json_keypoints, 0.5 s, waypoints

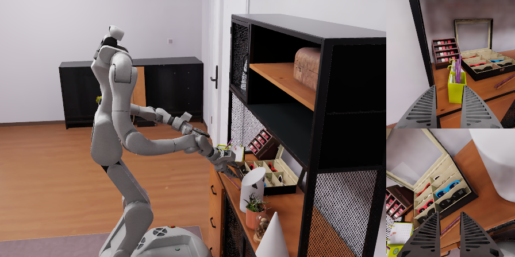R 437 -134 120, 70 26 -67, -33 -71 -62, 47. L 396 323 146, 85 -33 -41, -37 -93 -3, 61. Base. Camera -208 -1863 1039, 22 91 -34, 97 -23 0
{"right": {"points": [353.3, -165.2, 200.5, 447.9, -110.4, 140.8, 425.7, -158.0, 99.4]}, "left": {"points": [294.3, 362.4, 196.0, 381.2, 285.5, 145.4, 411.2, 360.3, 147.6]}, "base": [0.0, 0.0, 0.000]}

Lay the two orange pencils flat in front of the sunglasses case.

{"done": true}
